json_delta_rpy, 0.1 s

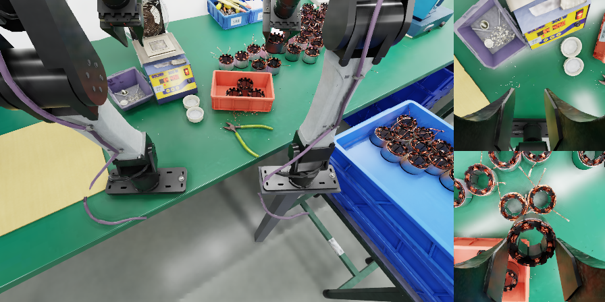R 423 -175 159, 57 -3 -82, -4 -100 1, 55. L 269 215 242, 47 1 -88, 1 -100 0, 35. Camera -253 17 544, 54 -4 -84, -4 -100 2

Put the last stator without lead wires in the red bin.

{"right": {"position": {"x": -4.9, "y": 13.3, "z": 0.3}, "grip": 0.17}}
